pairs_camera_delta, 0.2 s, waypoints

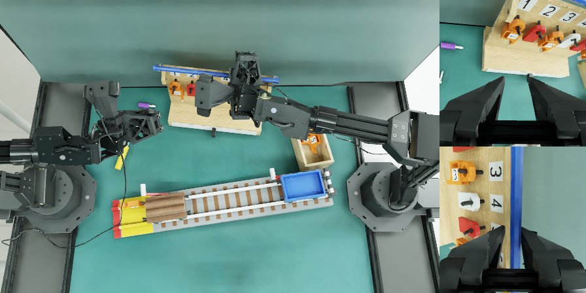R 35 -171 857, -22 -46 86, 9 -89 -45, 16. L -173 -81 851, 37 -43 83, 91 -2 -42, 26. Camera 1035, 1 -33 -94

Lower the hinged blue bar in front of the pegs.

R: position x=-2 y=+22 z=+1 rotation rx=+6.6 ry=-0.2 rz=-0.5 grip=-1 | L: grip=+2
